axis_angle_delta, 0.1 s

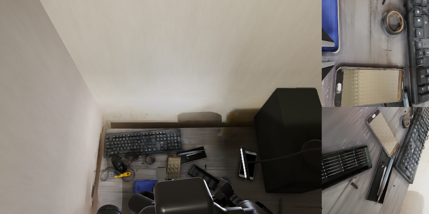R 182 -198 57, 61 43 -67, 57 -82 0, 107. L 211 49 30, 45 -3 -89, -8 -100 0, 22. Camera 8 44 1336, 44 -2 -90, -7 -100 -2

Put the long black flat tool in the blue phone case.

right position: 0.0 0.0 0.0
left position: 0.0 0.0 1.5; rotation: -0.56 0.75 0.35 0.2; gripper: 4.4
